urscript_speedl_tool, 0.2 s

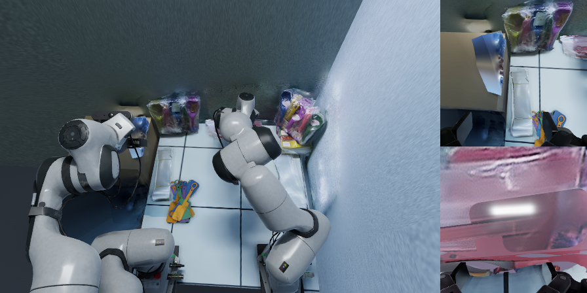R 108 1146 766, -1 100 0, 100 1 -5, 90. L -342 739 475, -2 87 49, 100 2 1, 90. Camera 1143, -1 85 53, 100 1 0

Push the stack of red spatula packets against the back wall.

speedl(in_tool([0.020, 0.000, -0.017, -0.01, 0.00, 0.01]), a=5) # right
rq_move(0) # right
speedl(in_tool([0.000, 0.000, 0.000, 0.00, 0.00, 0.00]), a=5) # left
rq_move(0) # left
